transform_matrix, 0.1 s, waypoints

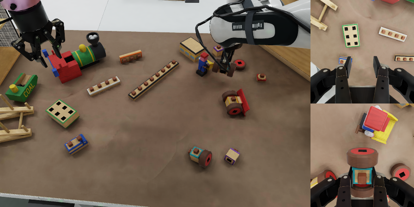R 656 -171 77, 4 -1 -100, 94 -33 4, 32. L 480 356 251, 0 0 -100, 80 -60 0, 45. Camera -7 -2 703, 61 9 -79, 9 -100 -4
right matrix: 0.335 0.941 0.042 0.656 0.942 -0.335 -0.007 -0.171 0.007 0.042 -0.999 0.077; gripper: 0.032
left matrix: 0.603 0.797 -0.003 0.480 0.797 -0.603 -0.002 0.356 -0.004 -0.001 -1.000 0.251; gripper: 0.045

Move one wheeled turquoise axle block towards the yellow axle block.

right matrix: 0.526 0.851 0.014 0.607 0.851 -0.526 -0.004 -0.126 0.004 0.014 -1.000 0.092; gripper: 0.000
left matrix: 0.602 0.799 -0.010 0.480 0.799 -0.602 -0.001 0.356 -0.007 -0.007 -1.000 0.251
